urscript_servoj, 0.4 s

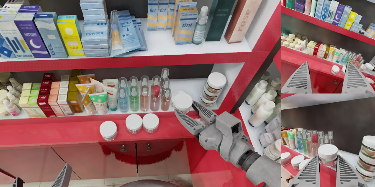R joints -85 -7 5 -114 -2 -24 34, 593 -129 76, 83 47 -31, 50 -87 0, 56. L joints 140 -17 -9 -167 -18 30 -11, 364 254 196, 94 -2 -34, 10 -94 32, 119. Camera 226 38 709, 57 -3 -82, -5 -100 0
servoj([-1.4788, -0.1291, 0.0796, -1.9846, -0.0317, -0.4250, 0.5884]) # right
rq_move(137) # right
servoj([2.4431, -0.2918, -0.1647, -2.9098, -0.3115, 0.5274, -0.1974]) # left
rq_move(3) # left

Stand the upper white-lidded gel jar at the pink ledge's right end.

servoj([-1.5816, -0.0628, 0.0162, -1.9705, -0.0795, -0.3223, 0.4870]) # right
rq_move(148) # right
